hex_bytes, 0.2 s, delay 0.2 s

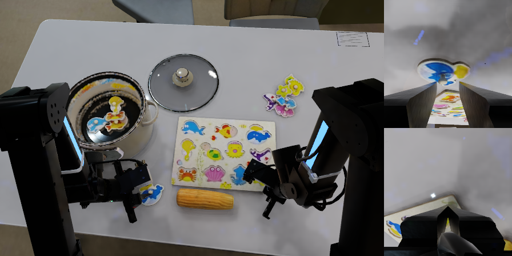R 174 827 241, -10 95 29, -54 19 -82, 0. L -174 825 235, 59 78 22, -35 0 94, 28. Camera 850, -5 89 46, 100 6 0

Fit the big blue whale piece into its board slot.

8008017FB8008117E7FFF7FB8007FA7FB8157FDA71
